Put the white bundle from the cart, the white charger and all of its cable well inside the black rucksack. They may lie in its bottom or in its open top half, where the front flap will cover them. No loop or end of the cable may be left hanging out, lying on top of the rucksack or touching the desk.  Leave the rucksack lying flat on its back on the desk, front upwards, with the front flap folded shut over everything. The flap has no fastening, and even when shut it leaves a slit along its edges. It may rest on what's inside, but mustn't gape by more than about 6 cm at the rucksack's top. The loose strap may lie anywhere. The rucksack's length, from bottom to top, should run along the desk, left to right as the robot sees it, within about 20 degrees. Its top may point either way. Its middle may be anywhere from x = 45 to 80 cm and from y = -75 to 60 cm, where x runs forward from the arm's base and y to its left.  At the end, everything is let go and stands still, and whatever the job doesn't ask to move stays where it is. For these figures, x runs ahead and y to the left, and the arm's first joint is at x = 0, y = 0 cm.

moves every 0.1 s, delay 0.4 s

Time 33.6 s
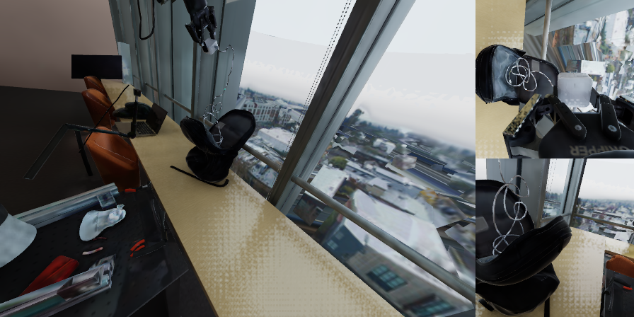C529 R465480441536574557546433558056e379454305

R502540486
R503543487499501500490
R503537487
R505540489
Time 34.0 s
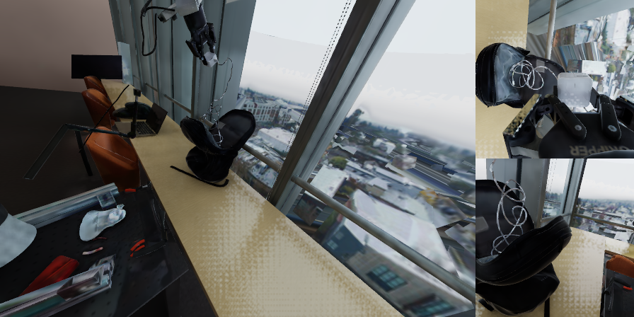C529 R465492441536574557546433559056e379454304

R507543491499501500490
R507538492
R507541493
R507539493
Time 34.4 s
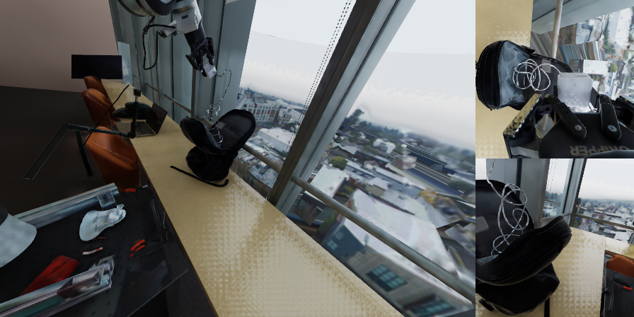C529 R466502440535575556547434559056e379454305

R507537493499501499490
R506528492
R505523492
R505520492
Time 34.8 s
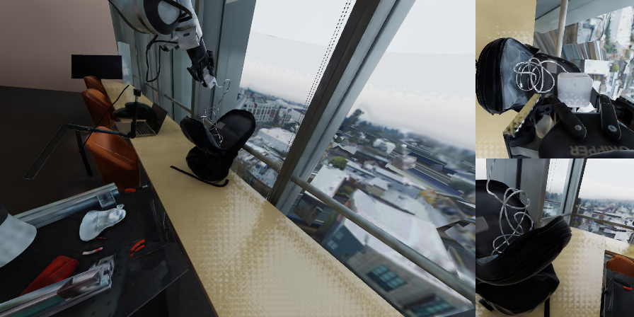C529 R467513440535576555547435559056e381455307

R504519492499500499490
R504518491
R504516492
R504515492
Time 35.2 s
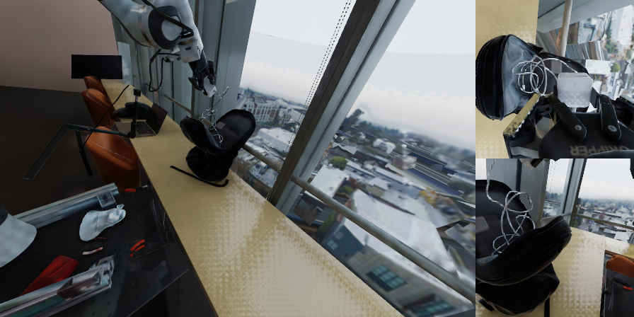C529 R468521440535576555548435560056e383455309

R504514492
R504514491
R504513491499501499490
R503510491
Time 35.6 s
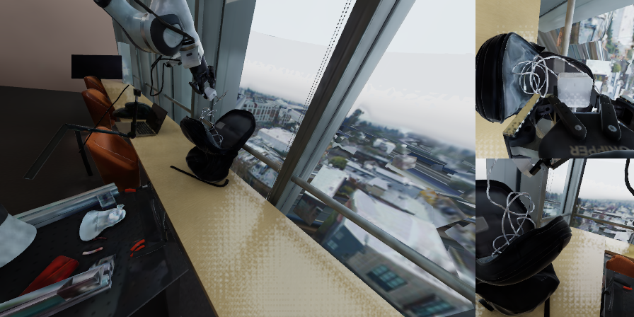C529 R469525440534577554548436560056e384456310

R502507491
R502505491
R502504491
R502504491
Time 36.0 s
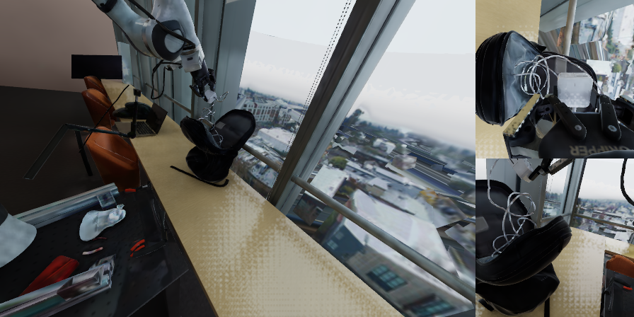C529 R470527440534577554548436560056e385456310

R502504491
R502503491
R500502493
R499500494
R498498496
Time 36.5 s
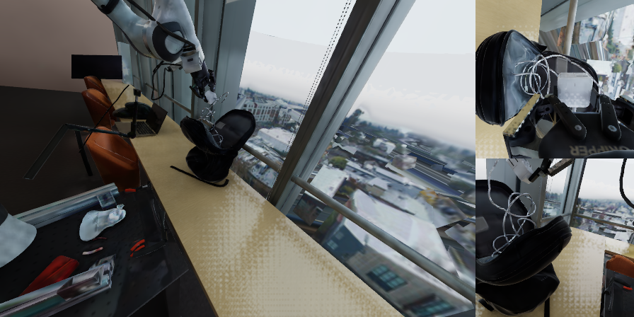C529 R470528440534577554547436561056e385456311

R498497497
R498497498
hold
hold
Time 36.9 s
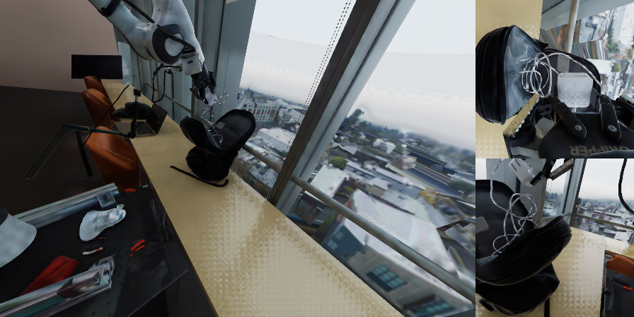C529 R470529439535577553547436561056e385456310

hold
R500502501
hold
hold
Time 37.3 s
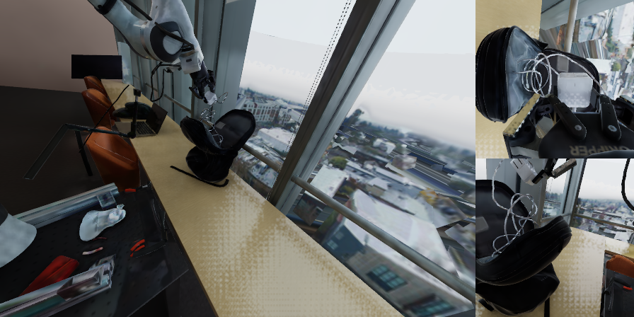C529 R470528438536576554548436560056e384456310

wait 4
R508513505499502499490
R516525509499505499490
R518528510499505499490
R523532515500506499490
R527533519501506499490
R524526520501505499490
R525529522501506499490
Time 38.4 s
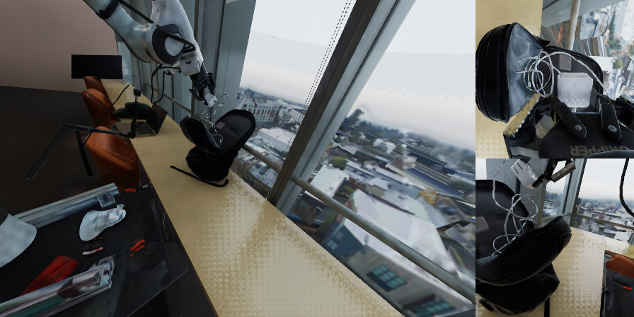C529 R472533437538578550549437560056e386457311

R525531524501507498490
R520523521502505498490
R519524522502504499490
R519525522502504499490
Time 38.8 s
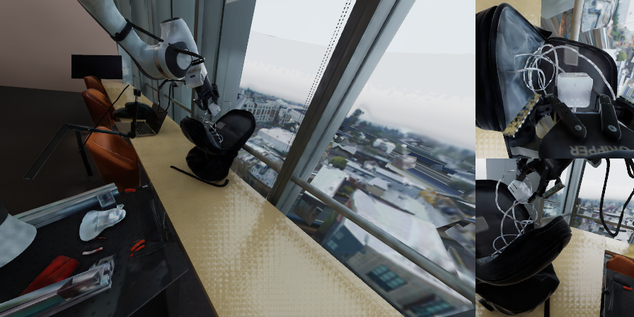C529 R478543439542578546553438558056e392460317

R520526523502504499490
R520527523502503499490
R515520521
R514518520502501499490
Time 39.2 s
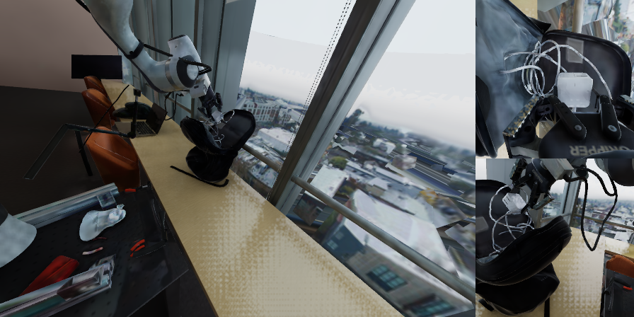C529 R483552442545578543556438555056e397464323

R512515518502502499490
R511513517
R508509515
R508508515
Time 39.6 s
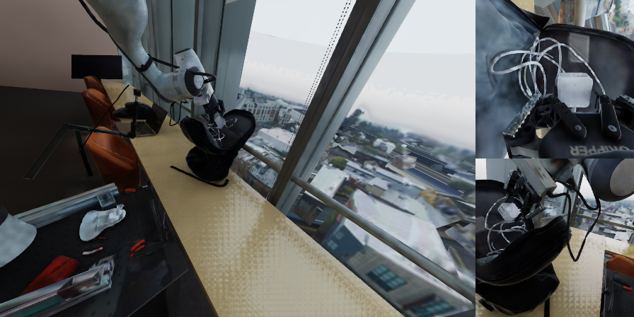C529 R487559445546578542558438553056e400467329

R507508513502500498490
R507508513
R507508513502501499490
R507508513
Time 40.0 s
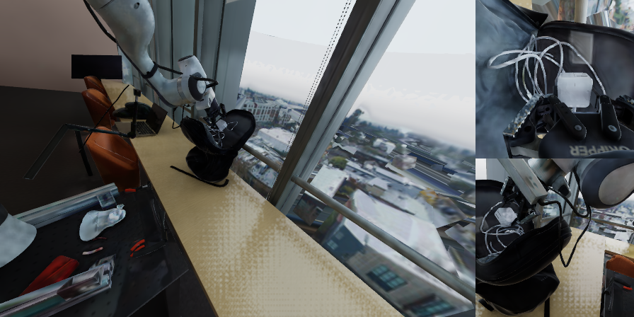C529 R489563447547578541559438552056e402470332

R507508513
R506506512
R504504511
R503502510
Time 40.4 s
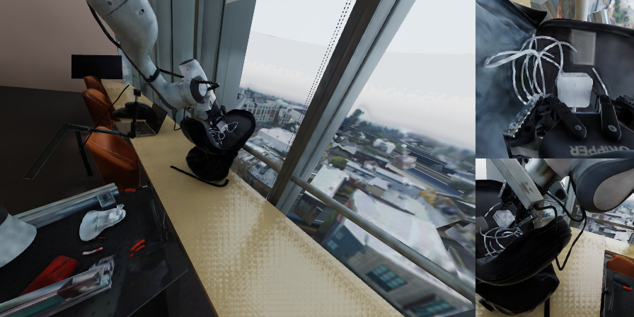C529 R491565448548578541559437551056e403472334

R502500509
R502500508
R502500508
R502501507
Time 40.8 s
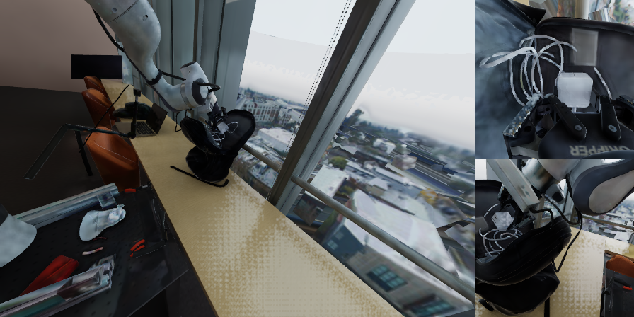C529 R492567449548578540559437551056e404473336

R501501505
R501500503
hold
hold
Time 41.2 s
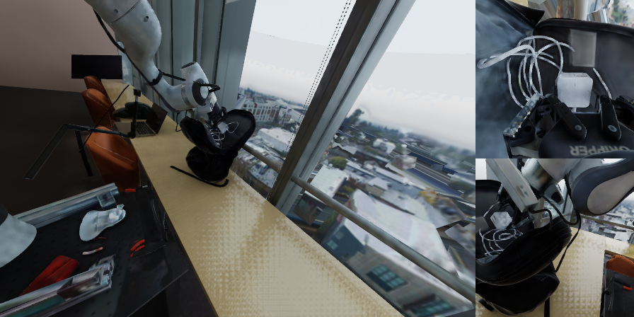C529 R492567450548577541559437550056e404474336

hold
hold
hold
hold
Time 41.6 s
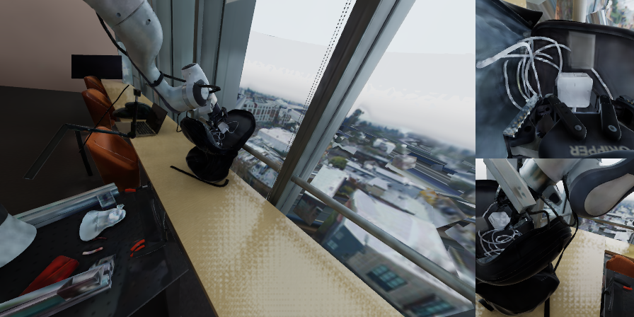C529 R492567451548577542558436550056e404474337

R500503499
R500506500
R500506500
R501508501
R501510502
R501509502
R500508502
R500506502
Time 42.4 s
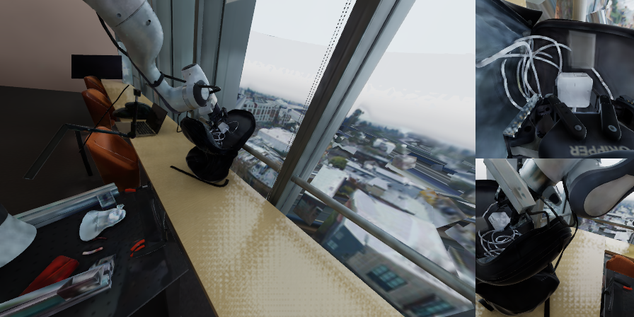C529 R493568451548577542558436550056e404475337

R500504502499500500525
R500503502499500500525
R500502501500501500525
R500503500499501500517
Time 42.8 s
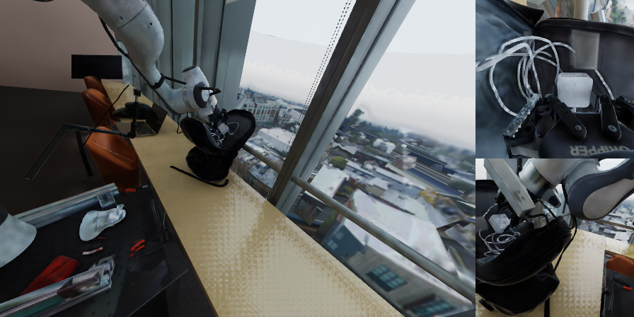C529 R493569451548577542558436550056e405475338

R500502500499500500509
R501502499
hold
hold
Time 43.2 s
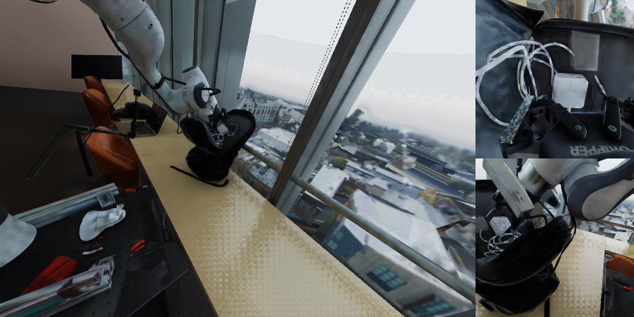C529 R493569452548577542558436550080e405476338

hold
hold
hold
hold
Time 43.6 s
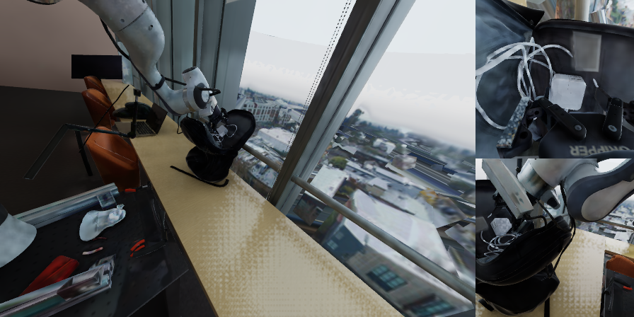C529 R493570452548577542558436550081e405476339

hold
hold
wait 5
R492486495
R486472489
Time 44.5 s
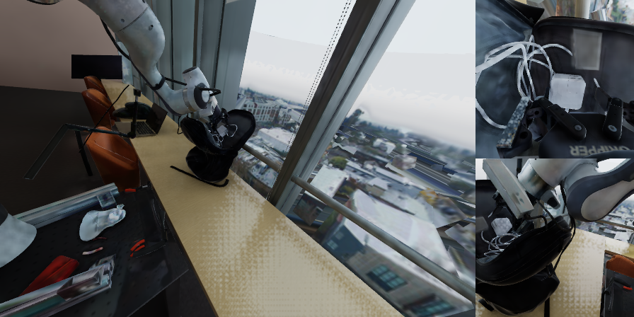C529 R493570451549577541558436550081e405476339

R480460484
R475451477
R470450472499499501500
R468453469498497501500
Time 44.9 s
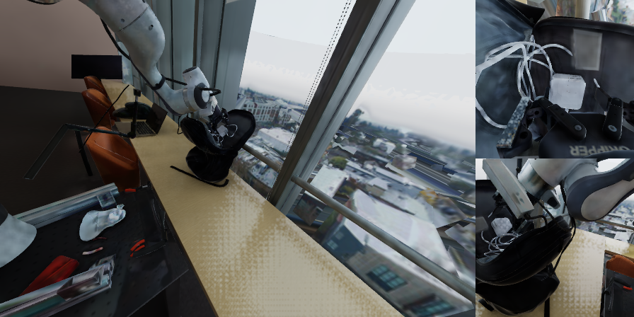C529 R493569452549577541558436551081e404474337

R468461469492488501500
R473475473491487501500
R475477474486478501500
R475477475483470501500
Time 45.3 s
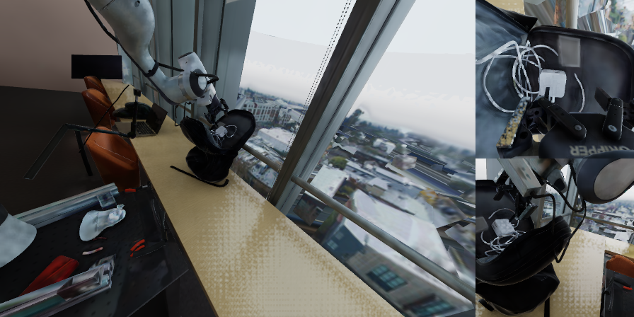C529 R488554449549576542557435551081e400469331

R473474476479464501500
R472469476478460500500
R473465479478459499500
R475467481478459499500
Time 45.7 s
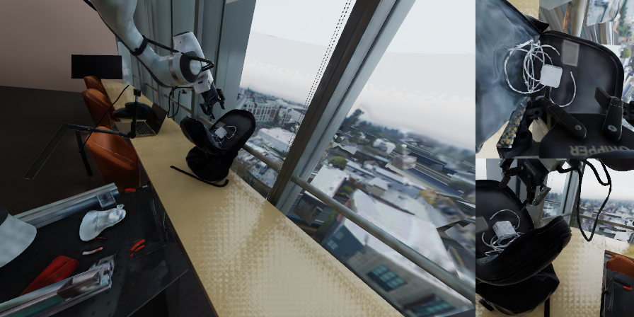C529 R482546444540582541546443568081e396463323

R478470483478459499500
R481475484478459500500
R483478486478460500500
R486483488483459498500
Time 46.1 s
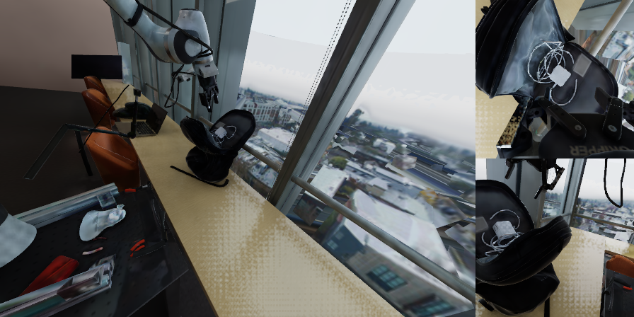C529 R474537438524591533512463592081e394461319

R489487491487457497500
R492493491490456495500
R493496490492456495500
R493499489493456495500
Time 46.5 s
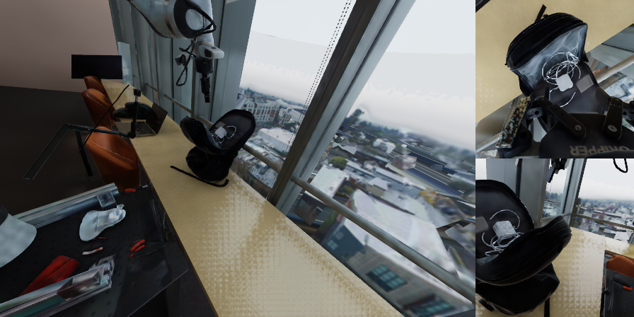C529 R466528433512597520470485594081e393460318

R492500488493456495500
R491501487493456495500
R490500486493455494500
R490500486495455493494
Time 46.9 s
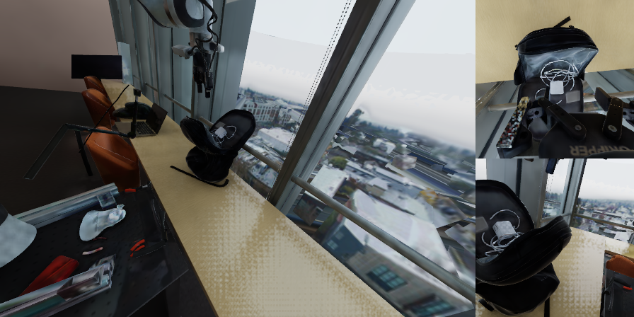C529 R462527431509598515430495571081e393460319

R490501485497455492494
R490504483498456492491
R490505483499456492500
R490506485501456492491
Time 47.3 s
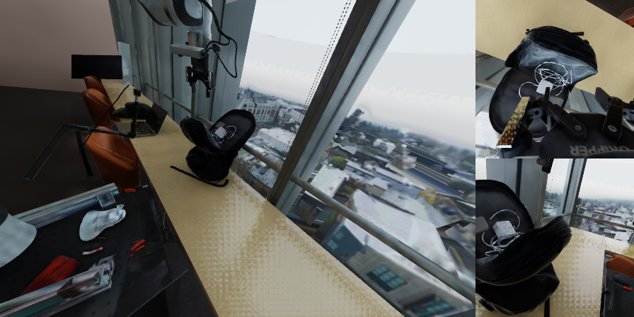C529 R459527430506599513405502530079e393460318

R491507487502456491495
R491508487502456491491
R492508487502456491495
R495506489503470493500
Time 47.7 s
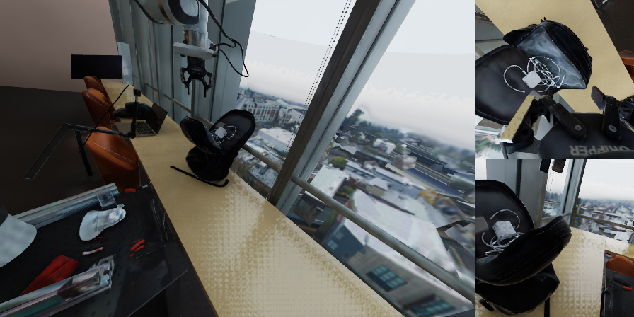C529 R455528427505599512402507483069e390459316

R499503491503483495500
R502502493503494496500
R503501495503498497500
R504501496503501497500
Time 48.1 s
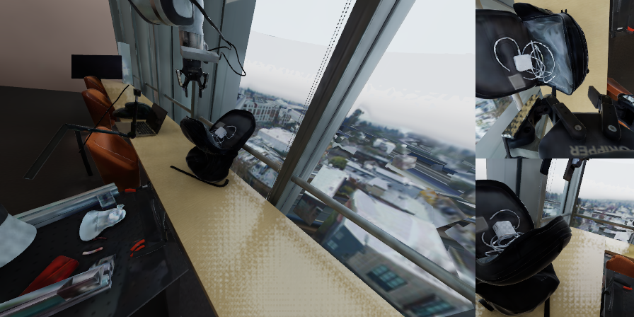C529 R452529426504599514420512442060e387457313

R504501497503501497500
R503501497503502498500
R502500497
R501500498
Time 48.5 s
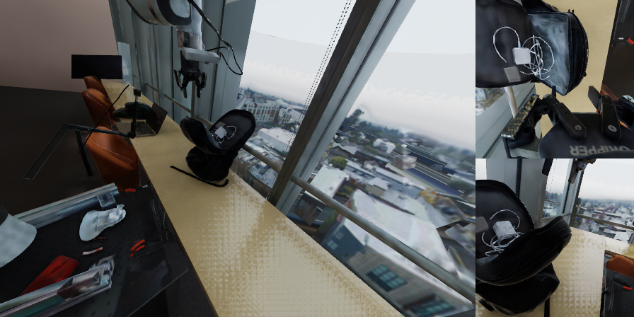C529 R451530425505599515424514436060e386457312

hold
hold
hold
hold
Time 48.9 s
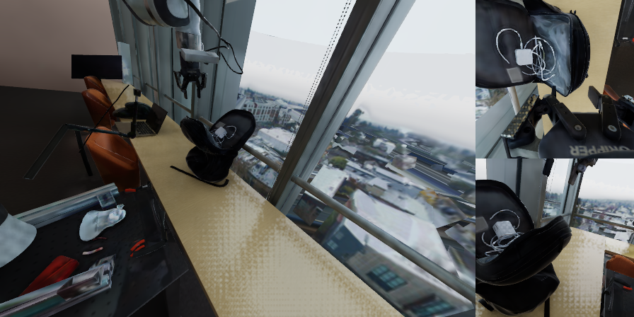C529 R452530424507598518424516437060e384456310

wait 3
R500500502
R500500502
R502515504502499502500
R505529506505498505500
R505532505505498505500
R507540505505497505500
R508543505506496506500
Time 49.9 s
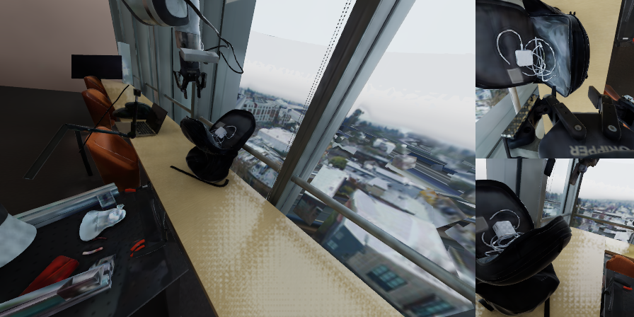C529 R452530424507598518423517438060e384456310

R506534504505496505500
R505533504504497503500
R504529505503497502500
R501522504502498501500
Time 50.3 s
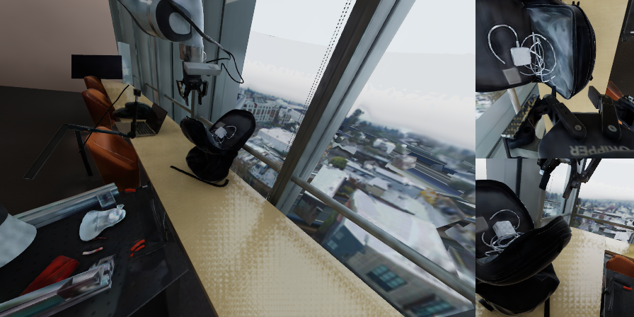C529 R453540426501597524423516438060e387457311

R500520505
R500518505
R499517505
R498513505
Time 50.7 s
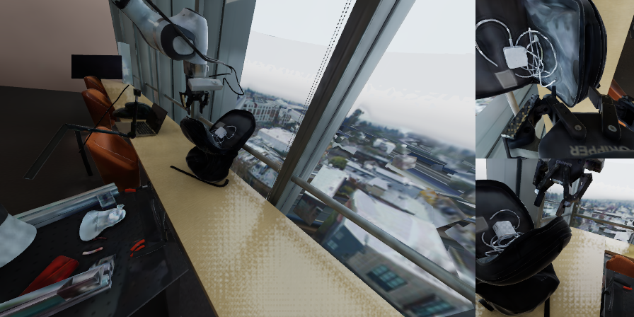C529 R455550427497596528423516438060e390458313

R497512505
R496510506
R496511506
R496511506
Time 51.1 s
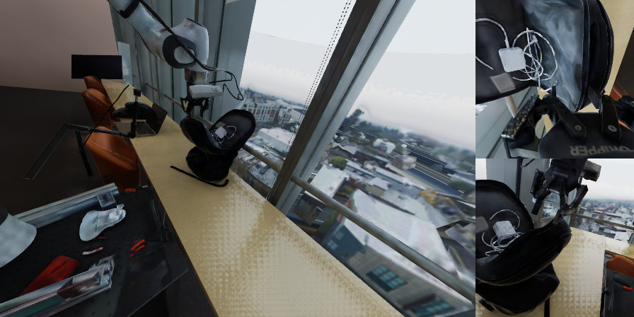C529 R456554427497596528423516438060e392459315

R497512505
R497511505
R497508504
R497505503
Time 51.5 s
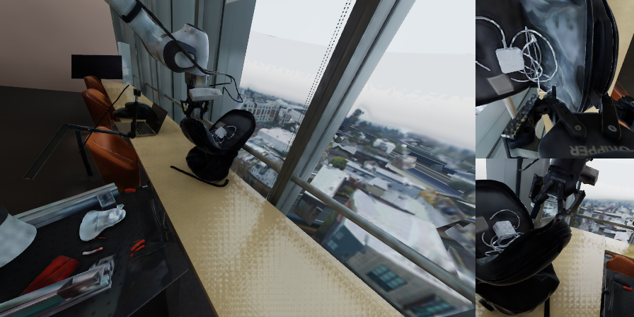C529 R455557428497596528423516438060e393459316

R498503503500498499460
R498502502500498499460
R498502502500498499460
R499502501500498499460
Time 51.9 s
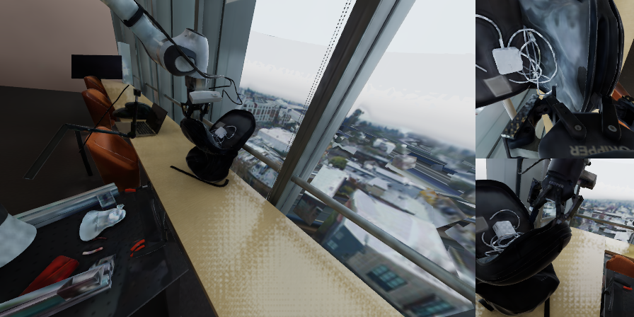C529 R455559429496596529423516438060e393460316

R501501500500499499462
R502501499500499500471
R503501499500500500480
R503501498500500500490
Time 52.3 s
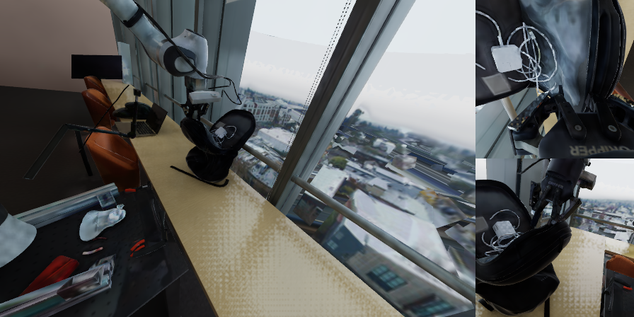C529 R454559430496596529424516437029e393460317

R503501498500500500491
R503501498500500500491
R503501498500500500491
R503501498
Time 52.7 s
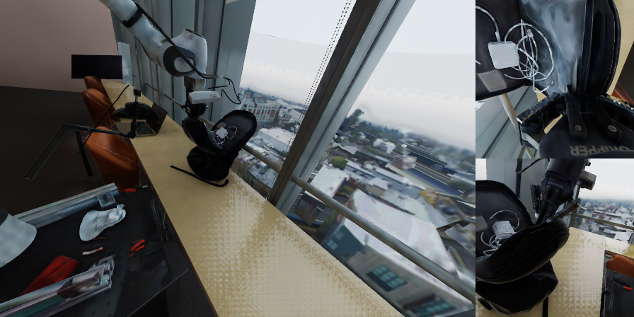C529 R454559430496596529425516436009e393460317

R503501498
R502501499
hold
hold
hold
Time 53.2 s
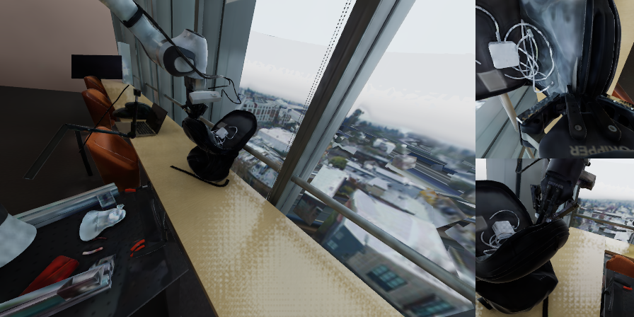C529 R455559430496596529425517436009e394460317

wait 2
R486499505498508502491
R473496509497516504491
R464494515496523506491
R458490519496526506491
R458488522496528506491
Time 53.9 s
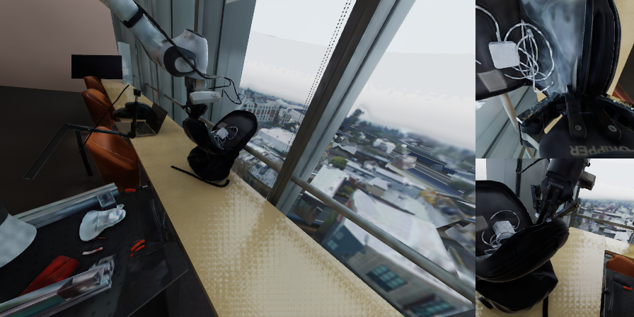C529 R455559430496596529424516437009e393460317

R461486523496528506491
R467485524497528506491
R473483524497528507492
R479483524497528507492
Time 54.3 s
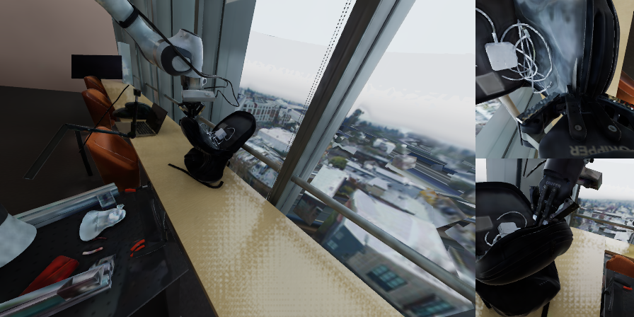C529 R447560434498596527411510456009e392460318

R483482524498528507491
R487482523498529507491
R489483522498529507492
R491484521498529505492
